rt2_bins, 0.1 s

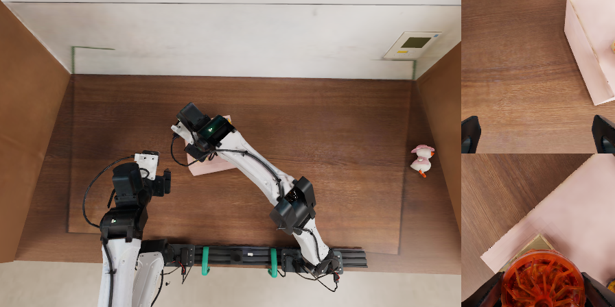R 345 144 174, 18 34 -92, 88 -48 0, 51. L 253 271 198, 69 7 -72, -4 -99 -13, 80. Camera 66 16 903, 33 2 -94, 3 -100 -1

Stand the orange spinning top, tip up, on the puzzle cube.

0 128 128 128 128 128 128 226 128 128 128 128 128 128 50
